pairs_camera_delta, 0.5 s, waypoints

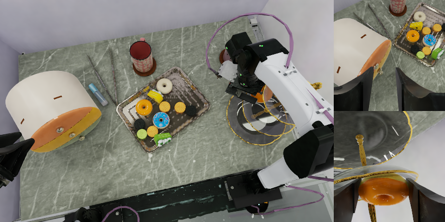R 322 -69 655, 38 19 91, 47 -88 -1, 68. L -305 59 384, 32 -71 62, 93 35 -9, 34. Camera 761, 0 -26 -97

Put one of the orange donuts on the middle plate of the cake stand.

R: position x=+5 y=-1 z=-2 rotation rx=+0.8 ry=+0.7 rz=+0.0 grip=-8 | L: position x=+0 y=+0 z=+0 rotation rx=+0.0 ry=-0.1 rz=+0.0 grip=+1
